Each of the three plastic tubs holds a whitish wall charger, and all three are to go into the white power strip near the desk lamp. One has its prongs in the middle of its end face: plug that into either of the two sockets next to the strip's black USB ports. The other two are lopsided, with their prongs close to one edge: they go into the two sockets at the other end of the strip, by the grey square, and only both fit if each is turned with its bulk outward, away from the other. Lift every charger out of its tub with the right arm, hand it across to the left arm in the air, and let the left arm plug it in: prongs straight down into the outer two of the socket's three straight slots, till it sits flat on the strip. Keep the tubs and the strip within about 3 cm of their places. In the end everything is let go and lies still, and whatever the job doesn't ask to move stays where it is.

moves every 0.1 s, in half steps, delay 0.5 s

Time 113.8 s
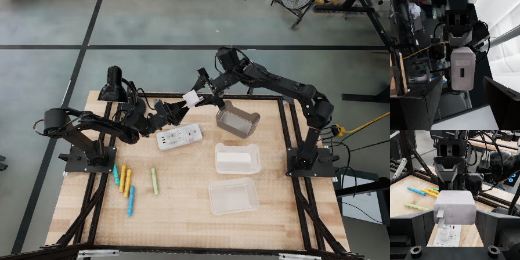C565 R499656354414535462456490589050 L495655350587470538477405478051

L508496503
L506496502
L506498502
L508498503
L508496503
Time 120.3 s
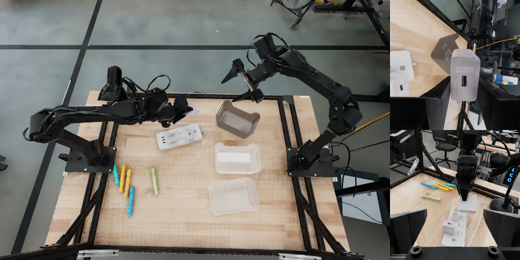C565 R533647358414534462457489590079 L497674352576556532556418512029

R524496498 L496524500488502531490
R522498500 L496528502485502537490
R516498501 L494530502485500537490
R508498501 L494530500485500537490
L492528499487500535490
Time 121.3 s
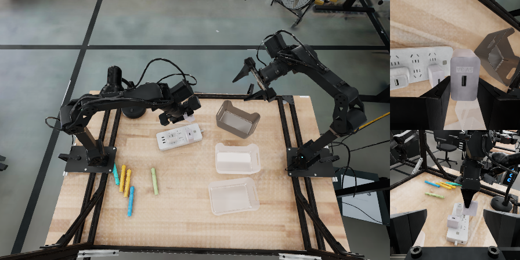C565 R541646358414534462456489589079 L495686352538591516588459525029

L496514500492500519490
L494514500492500519490
L496510500493500515490
L496508500495502514490
L496508500495502510490
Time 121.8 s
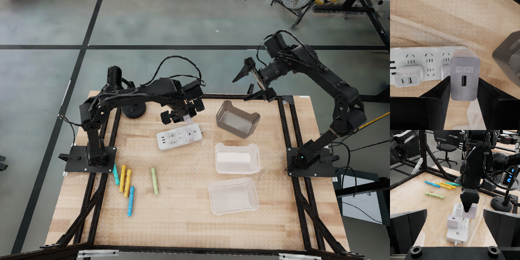C565 R541646358414534462456489589079 L494690353521597509593477527029

L496508500495500510490
L498508500497500508490
L498508500497500508490
L498508498497500508490
L496508500497500508490
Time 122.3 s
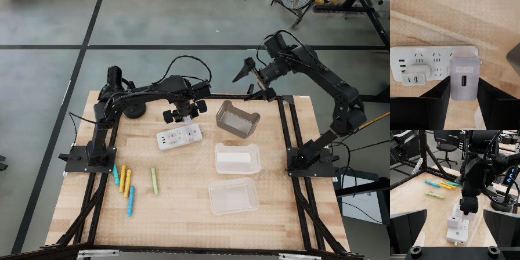C565 R541646358414534462456489589079 L494693353508600504596491527029

L498508500
L498506500498500504490
L496508500498500506490
L498506500
L500504500
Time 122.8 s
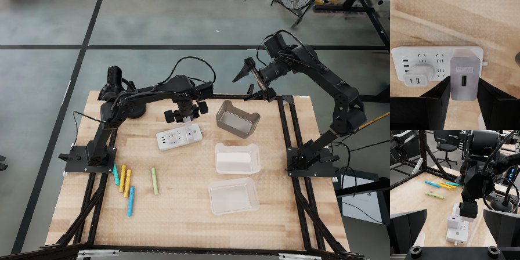C565 R541646358414534462456489589079 L493696352502600501596498528029

L498504500
L498504500
hold
hold
hold
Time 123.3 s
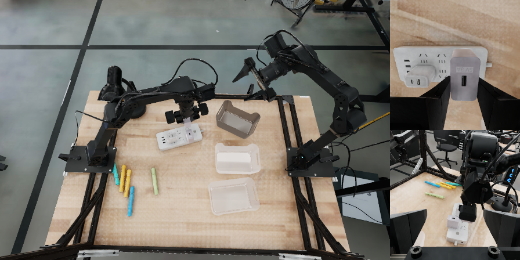C565 R541646358414534462456489589079 L493698353499600500596501528029

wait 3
L498506500
L500514498
L498518500
L500514500502500500490
L500512500
L500510500
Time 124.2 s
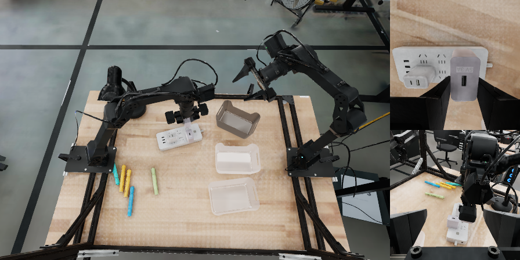C565 R541646358414534462456489589079 L493698352499600500596501528029

L498510500
L498510500502500502490
L500510500
L500510500
L500506500
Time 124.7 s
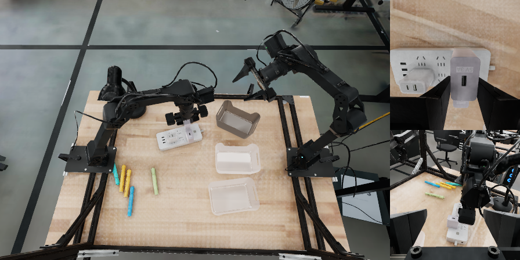C565 R541646358414534462456489589079 L493702352499600501596501527029

L500506500
L500508500
L500512500
L500510500502500500490
L498510500
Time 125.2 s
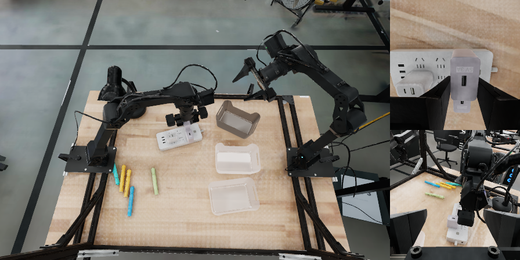C565 R541646358414534462456489589079 L493704352498600501596502527029

L498512500
L500508500
hold
hold
hold
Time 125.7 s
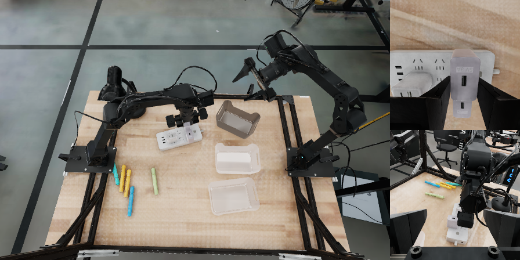C565 R541646358414534462456489589079 L492707353498600502596502527029

hold
L500502500
L502504500
hold
hold
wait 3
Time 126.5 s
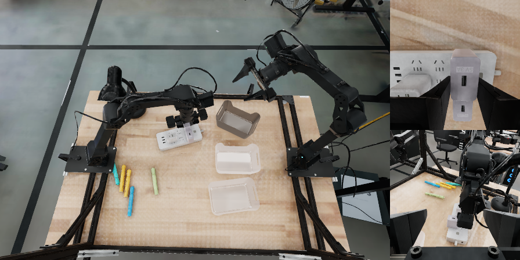C565 R541646358414534462456489589079 L493708353498600502596501527029

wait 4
L500502498
L500508500
L500508498
L500510500
L500512500
L500510498
L500508500
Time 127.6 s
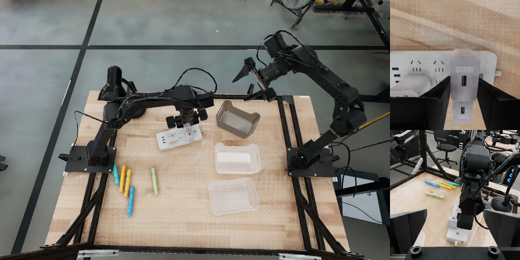C565 R541645358414534462456489589079 L493708353498600502596502527029

L500508500
L500508500
L500508500
L500508500
L500508500
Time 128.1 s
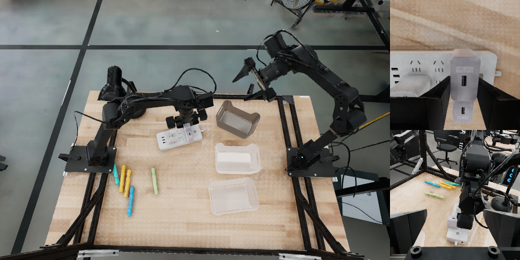C565 R541646358414534462456489589079 L493708353498600503596501527029

L500506500
L500508500
L500508500
L500508500
L500508498
L500508500
L500508500
L500508500
L502508498
L500510500
L500516500
L500518500
L500520500
L498518500
L500516500
L500516498
L500514500
L498516500
L500516500
L498516500
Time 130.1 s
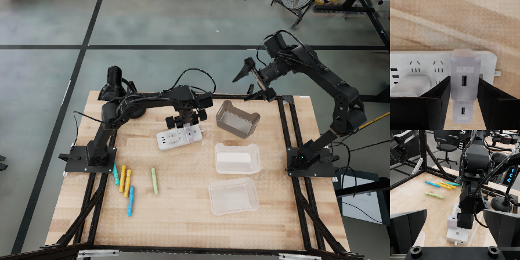C565 R541646358414534462456489589079 L492708353499600503596500527029

L498516500
L500516498
L500514500
L500514500
L500516498
L498516500
L500516500
L500516498
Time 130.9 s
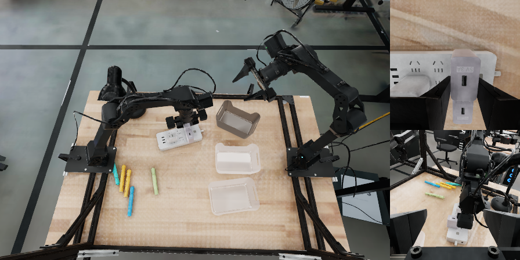C565 R541646358414534462456489589079 L493708353499600503596500527029

L500518498
L500524500
L498526500
L500526500
L500522498
L500520498
L500518500
L500516500
L500516498
L500516500
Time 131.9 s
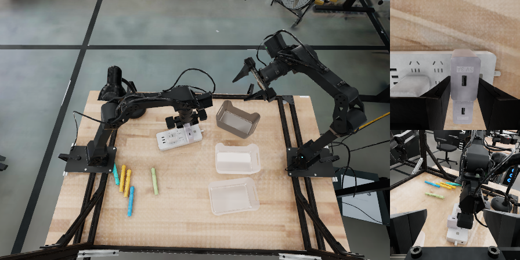C565 R541646358414534462456489589079 L492709353500600503596499527029

L500516500
L500516500
L500516500
L500516498
L500516500
L500516500
L500516500
L500516498
L502516498
L502518500
L500520500
L500524500
L500528500
L500500500
L500500500500500500490
L496506498
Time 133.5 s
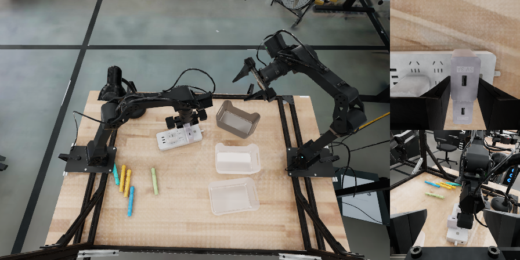C565 R541645358414534462456489589079 L493709353500600504596499527029

L496504498
L498506500
L498506500
L498508500
L498512500
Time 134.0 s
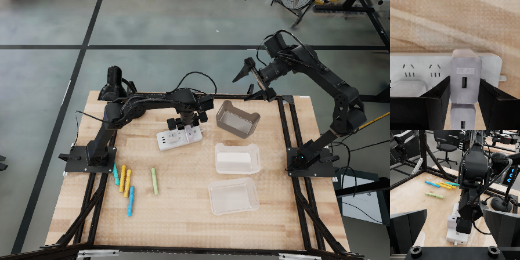C565 R541645358414534462456489589079 L493713353498600502596501527029

L498512500
L496510500
L496510498
L496510498
L496508500
L496508500
L496508498
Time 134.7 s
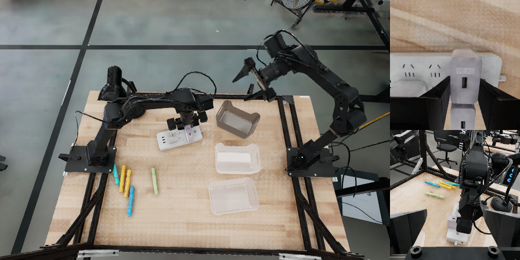C565 R541645358414534462456489589079 L493713353499600502596501527029

L496510500
L496508500
L496508500
L496510500
L496508498
L496508498
L496510500
L496510500
L496508498
L496506500500500502516
L496504500500500504516
L496504500498500504513
hold
L502494500
L502490500
L502478500
L500472500
L502468500
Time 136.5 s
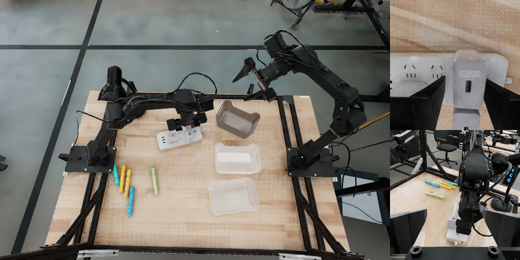C565 R541646358414534462456489589079 L492715353496600501596504527043

L502468500
L502478500
L502478500500500498513
L502474500500500498513
L502478500502500498507
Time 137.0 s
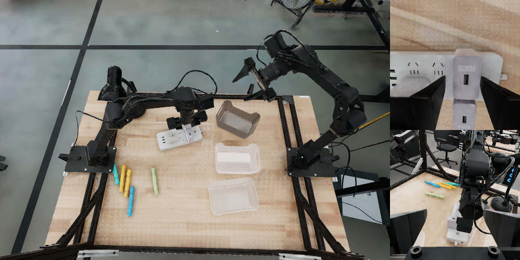C565 R541645358414534462456489589079 L492711352496600500596504527043

L502476500502500498518
L502474500500500500517
L500478500500500500510
L500480500500500500510
L502474502500500498509
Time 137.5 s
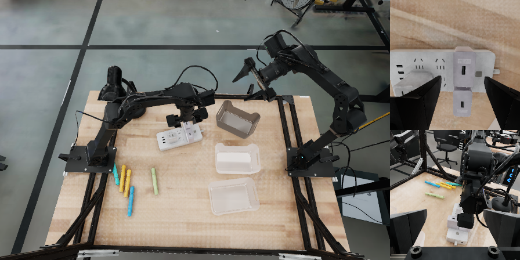C565 R541645358414534462456489589079 L492705352496600501596504527055

L502474500500500498506
L500484498
L502494500
hold
hold
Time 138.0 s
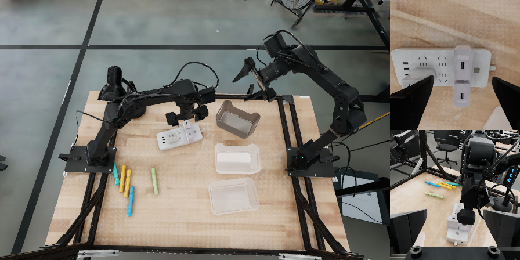C565 R541645358414534462456489589079 L493699353497600501596503527079

hold
hold
hold
hold
hold
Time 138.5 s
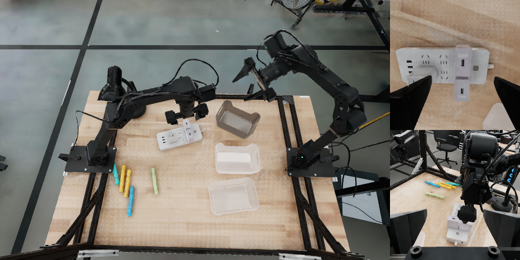C565 R541645358414534462456489589079 L493698353496600501596503527080

hold
hold
hold
hold
hold
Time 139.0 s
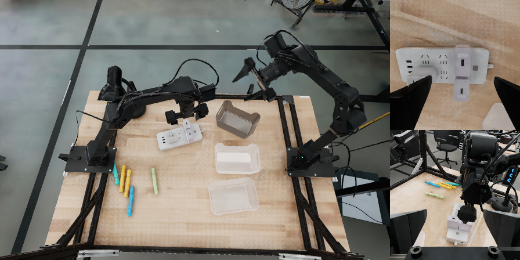C565 R541645358414534462456489589079 L493697353497600501596503527080

hold
hold
hold
hold
hold
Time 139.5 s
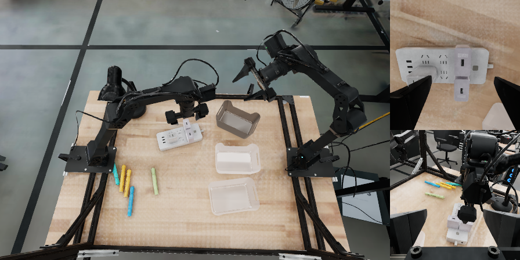C565 R541645358414534462456489589079 L493697353497600501596503527080

done
